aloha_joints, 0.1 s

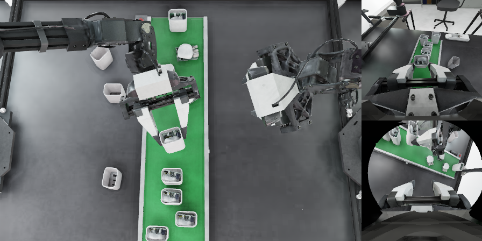R joints -16 -21 44 0 37 -37, 81 -149 164, 12 51 -85, 91 30 30, 55. L joints 24 27 5 123 -76 -55, 13 7 118, -78 -26 -57, -27 96 -7, 42. Camera -155 -24 817, 28 2 -96, 0 -100 -2
[0.417, 0.476, 0.088, 2.139, -1.326, -0.955, 0.67, -0.276, -0.359, 0.760, -0.003, 0.654, -0.640, 0.87]

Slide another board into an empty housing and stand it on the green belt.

[0.320, 0.589, -0.140, 2.395, -1.460, -1.012, 0.00, -0.352, -0.272, 0.614, -0.015, 0.993, -0.823, 0.89]
